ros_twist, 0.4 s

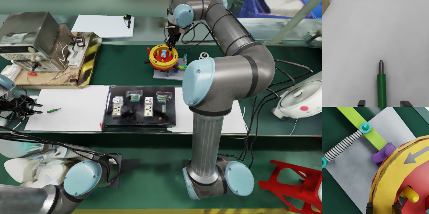R 742 -67 164, -2 2 -100, -73 68 3, 24. L 339 745 63, 13 -36 -92, -94 -35 0, 44. Camera 76 1 753, 38 0 -93, 1 -100 0

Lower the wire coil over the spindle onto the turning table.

right_twist: {linear: {x: 0.000, y: 0.000, z: 0.001}, angular: {x: -0.02, y: -0.02, z: 0.00}}
right_gripper: {position: 0.039}
left_twist: {linear: {x: 0.000, y: 0.000, z: 0.000}, angular: {x: 0.00, y: 0.00, z: 0.00}}
left_gripper: {position: 0.044}
